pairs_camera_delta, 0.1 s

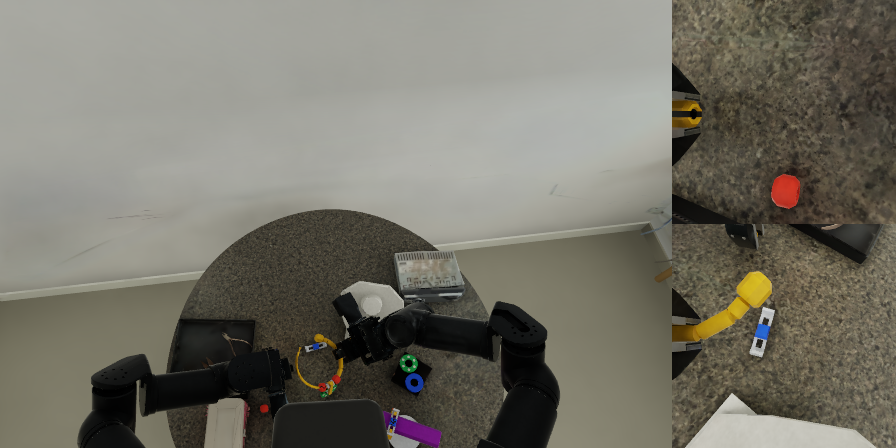R 9 346 1277, -40 39 83, 81 -28 52, 12. L -159 410 1313, -3 32 95, -97 21 -10, 20. Camera 1388, 1 -48 -88

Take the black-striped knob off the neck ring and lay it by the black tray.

R: position x=+3 y=+4 z=-1 rotation rx=-2.1 ry=+5.2 rz=+3.4 grip=-12 | L: position x=+0 y=+10 z=+12 rotation rx=-0.2 ry=-0.9 rz=+0.6 grip=-20
